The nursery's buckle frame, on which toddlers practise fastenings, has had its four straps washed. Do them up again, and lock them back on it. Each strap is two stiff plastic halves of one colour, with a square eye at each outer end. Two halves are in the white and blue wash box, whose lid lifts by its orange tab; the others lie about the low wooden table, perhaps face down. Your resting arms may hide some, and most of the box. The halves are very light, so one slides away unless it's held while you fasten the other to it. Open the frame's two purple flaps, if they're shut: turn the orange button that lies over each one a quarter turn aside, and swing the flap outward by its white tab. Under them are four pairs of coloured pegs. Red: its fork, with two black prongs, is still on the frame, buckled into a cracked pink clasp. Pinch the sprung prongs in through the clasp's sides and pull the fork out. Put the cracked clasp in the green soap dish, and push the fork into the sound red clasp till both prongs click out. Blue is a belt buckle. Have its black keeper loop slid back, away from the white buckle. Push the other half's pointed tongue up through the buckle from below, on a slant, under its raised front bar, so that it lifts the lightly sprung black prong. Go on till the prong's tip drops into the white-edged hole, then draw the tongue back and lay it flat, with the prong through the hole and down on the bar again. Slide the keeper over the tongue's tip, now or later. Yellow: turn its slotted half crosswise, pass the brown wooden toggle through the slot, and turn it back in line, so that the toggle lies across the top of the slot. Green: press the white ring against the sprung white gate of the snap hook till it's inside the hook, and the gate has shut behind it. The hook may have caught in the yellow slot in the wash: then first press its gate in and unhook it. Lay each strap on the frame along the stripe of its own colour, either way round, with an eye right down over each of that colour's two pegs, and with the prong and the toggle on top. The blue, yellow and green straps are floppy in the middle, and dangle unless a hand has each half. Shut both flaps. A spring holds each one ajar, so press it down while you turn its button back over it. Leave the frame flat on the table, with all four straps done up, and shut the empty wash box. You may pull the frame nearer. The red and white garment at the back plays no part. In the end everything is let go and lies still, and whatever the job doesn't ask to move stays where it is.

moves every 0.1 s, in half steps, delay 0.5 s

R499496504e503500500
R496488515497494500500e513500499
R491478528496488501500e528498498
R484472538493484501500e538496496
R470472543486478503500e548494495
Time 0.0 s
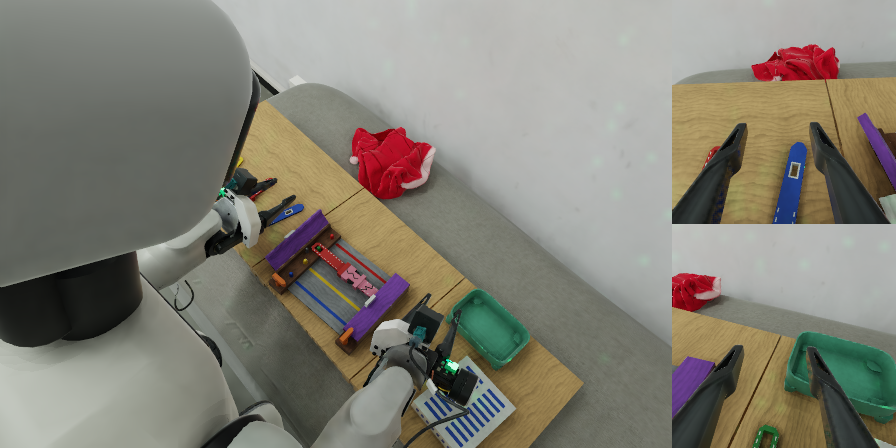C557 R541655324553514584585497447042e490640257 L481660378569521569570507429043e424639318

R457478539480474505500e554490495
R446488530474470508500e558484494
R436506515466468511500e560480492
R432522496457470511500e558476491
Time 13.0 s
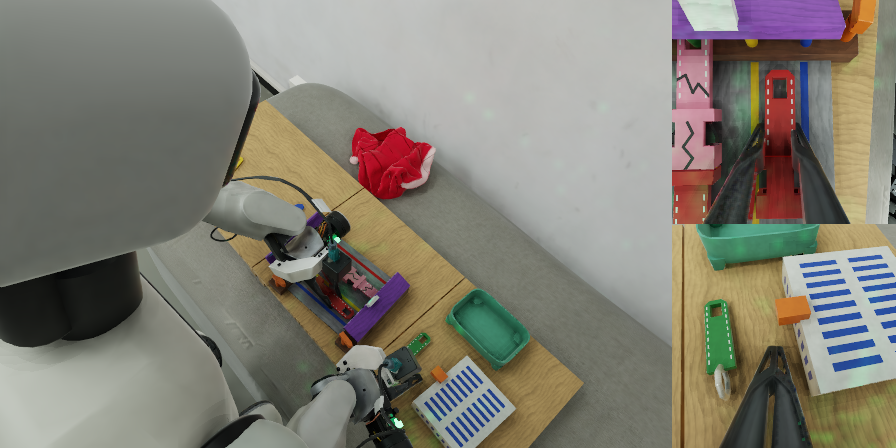C557 R533671303578550537543499410000e480638250 L502674332544579457432499427020e443623351

R508488503 L513482504499488496491
R503476503 L523488506496480493491
R500472503 L524490502493478490487
R500474500 L525488503493476490491
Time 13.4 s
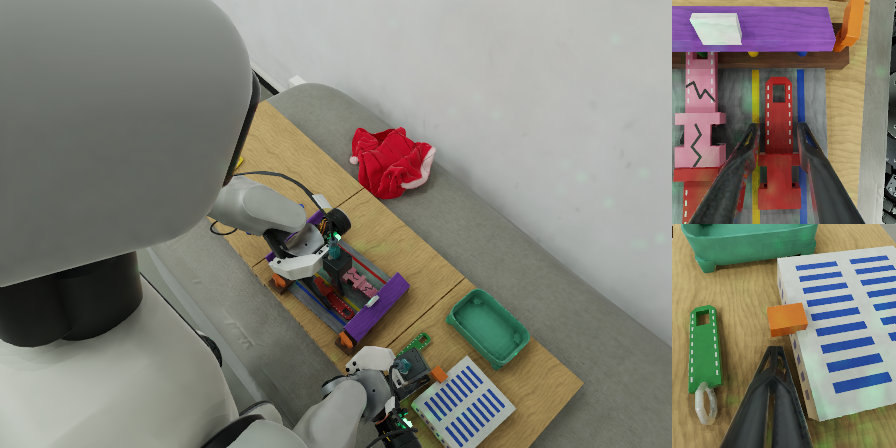C557 R537673303578550537543499410000e482639251 L503671331544579457432498427027e444620353

R500474500 L524488502493478490485
R501474499 L525490503496478490489
R504472496 L517500497497488494500
R504472493 L510508493
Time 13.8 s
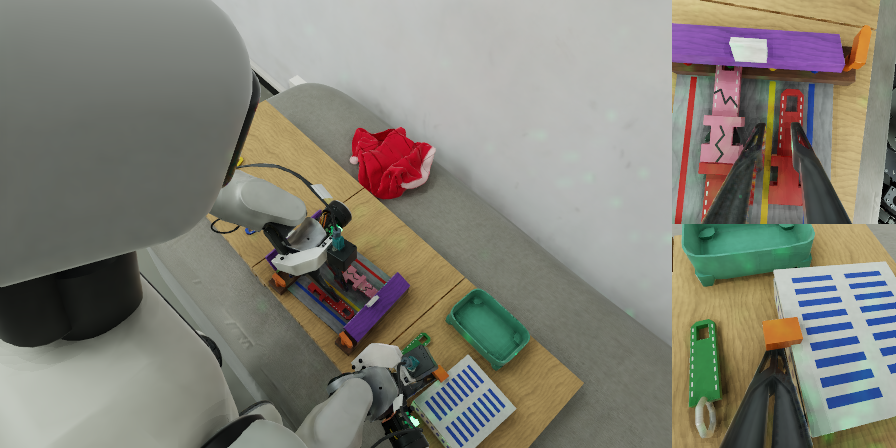C557 R538669303578550537543500410000e483639251 L506667333553576461441500419015e443620353

R506474492 L507512493
R507474490 L506512492
R507482493e489500503 L503508494
R509482492e489500503 L504506493
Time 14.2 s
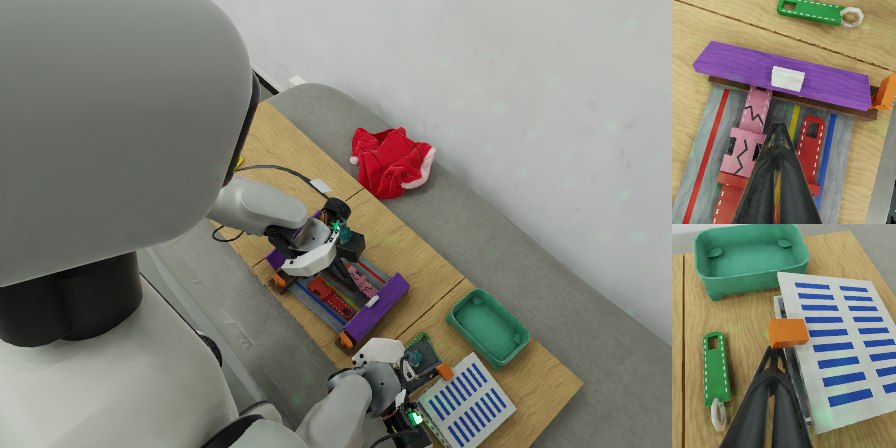C557 R538664303578551538543500410000e483639249 L511666333562571467453500412000e443622352

R509478489 L509506492
R512476486 L510506490
R512476486 L509504489
R509484489 L506502492
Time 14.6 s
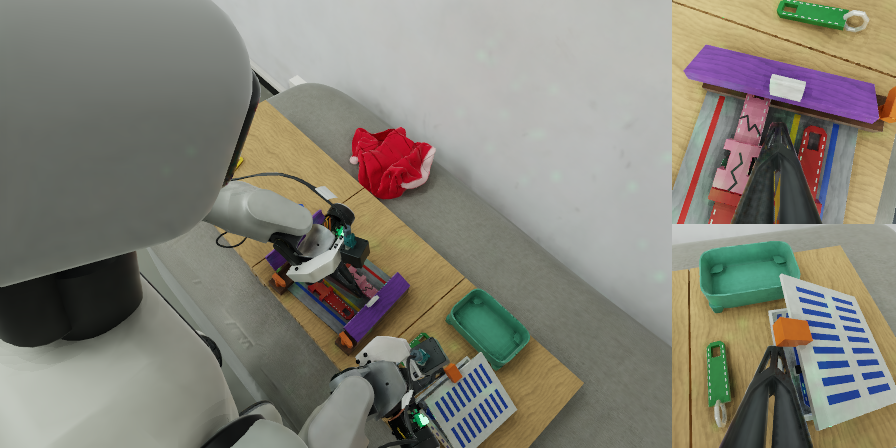C557 R540659302578550538544500410000e484638247 L512668332562571467453500412000e445623350

R510486487 L506498494
R512484483 L507494493
R514480480 L510490493
R514480480 L510488493
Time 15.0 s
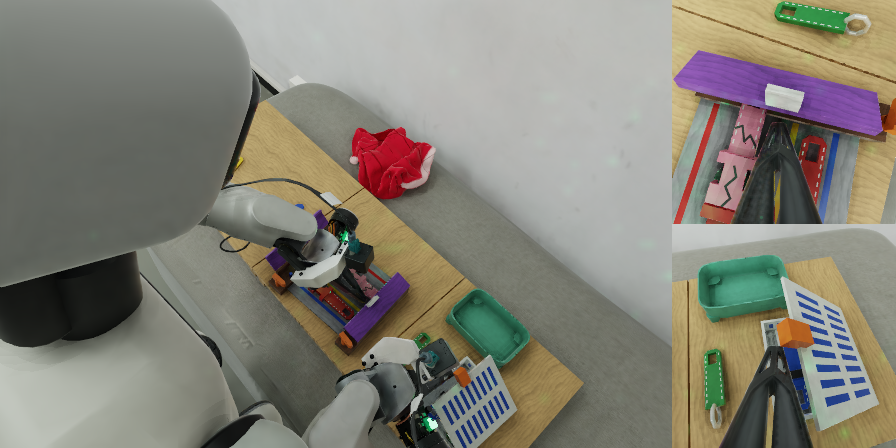C557 R541654299578550538544500410000e484638246 L514669330562571467453500412000e447623349

R512488486 L507492493
R513490485 L507492493
R514488480 L507490493
R517486478e497498497 L510486493
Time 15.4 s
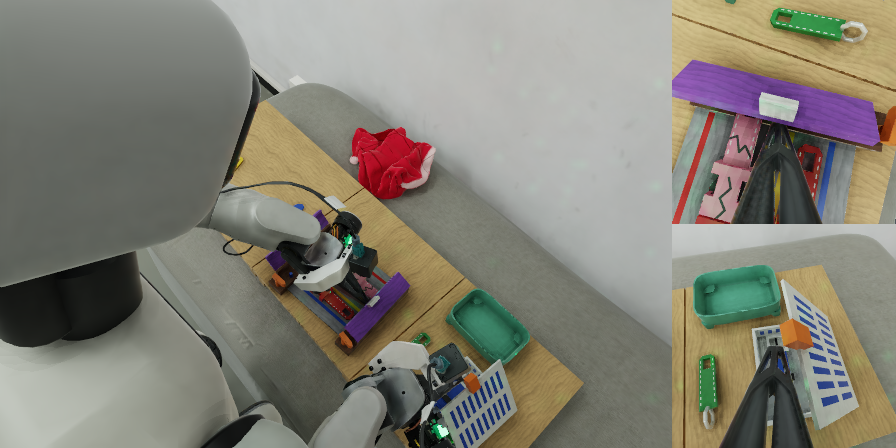C557 R543651297578550538544500410000e485638245 L515669329562571467453500412000e448623348

R517488478e497498497 L510486493
R512492483 L507490493
R513494482 L507494493
R517494478 L510496490
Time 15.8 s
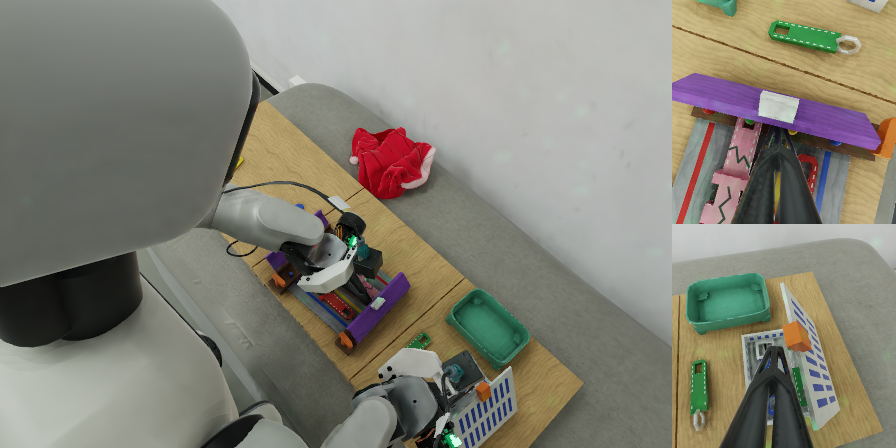C557 R545648294578550538544501410000e486637243 L516667328562571467453500412000e449623348

R519494473 L513496490
R517494475 L513496490
R513496482 L509498494
R514498480 L509500494
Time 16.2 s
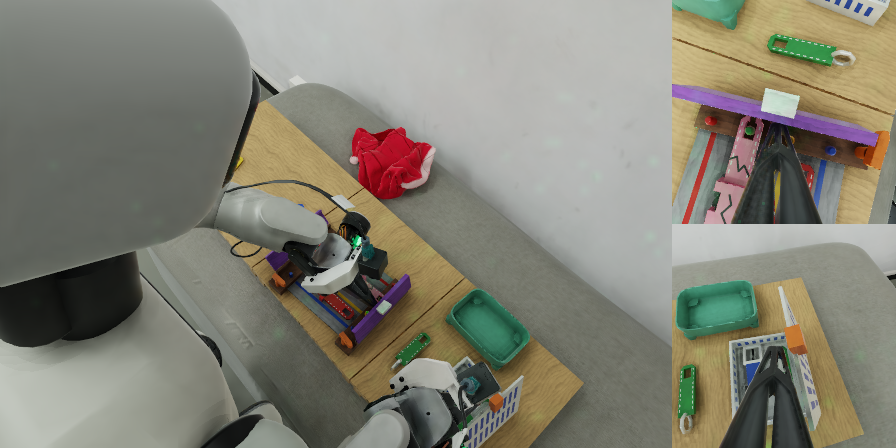C557 R548646290578550538544501410000e487637241 L517665326562571467453500412000e450622347

R517500475 L510504493
R519500473 L510504490
R517502475 L510504490
R513502479 L507504493
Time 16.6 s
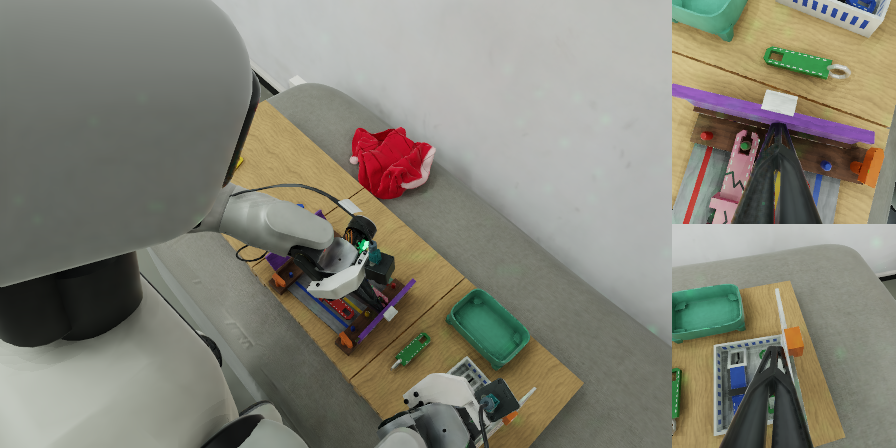C557 R552645286578550538544501410000e489636239 L520665324562571467452500412000e452622346

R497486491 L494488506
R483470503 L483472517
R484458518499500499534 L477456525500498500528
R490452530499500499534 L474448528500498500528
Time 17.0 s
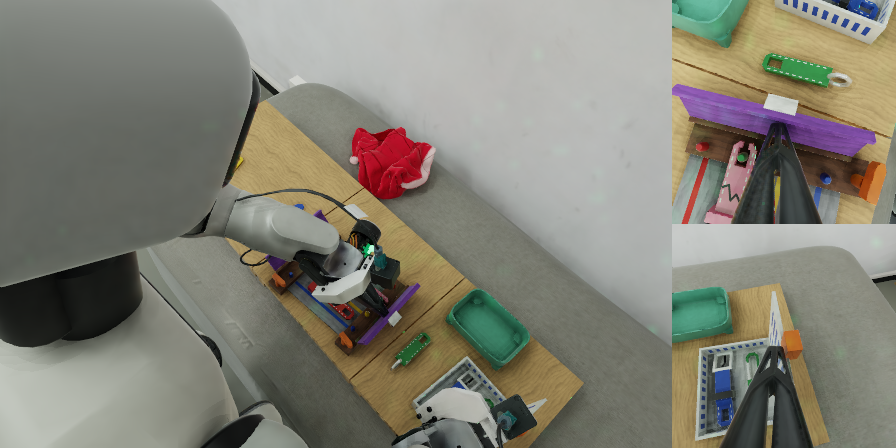C557 R555645282578550538544501410000e490635237 L521665323562571467453500412000e453622345

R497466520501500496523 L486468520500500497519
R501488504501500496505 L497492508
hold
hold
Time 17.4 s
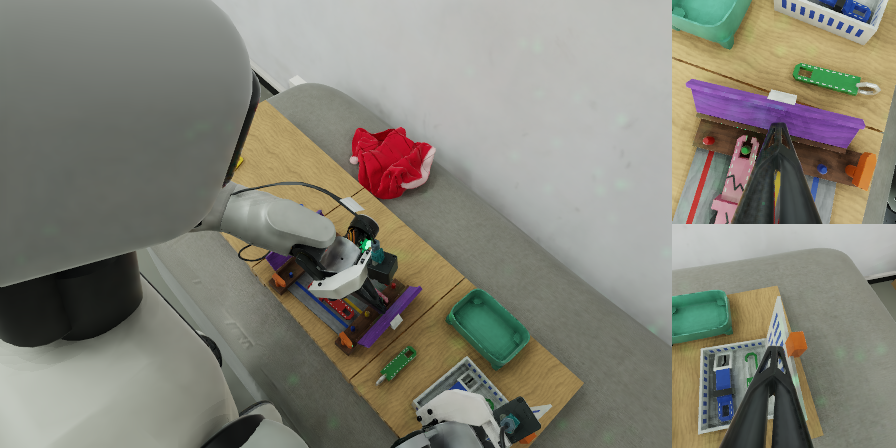C557 R553641282577551538543500410005e490634236 L519662324562571466452499412004e452621347

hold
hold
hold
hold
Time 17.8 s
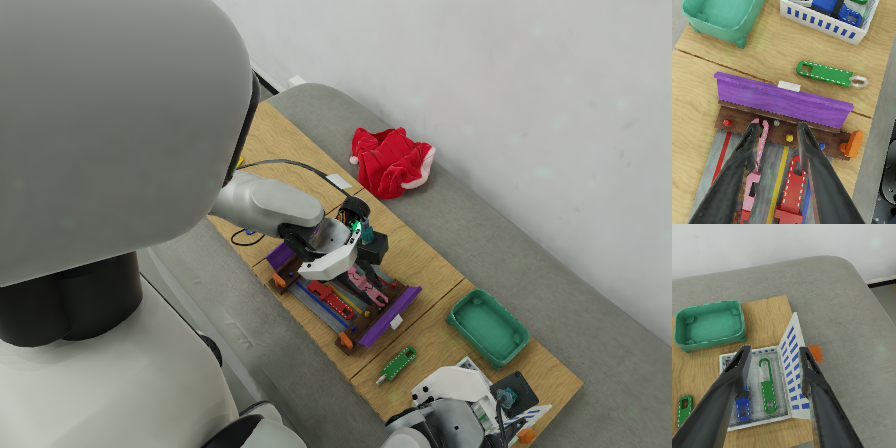C557 R552636286578550538544501410033e493635238 L517656327562571466453500412027e448620351

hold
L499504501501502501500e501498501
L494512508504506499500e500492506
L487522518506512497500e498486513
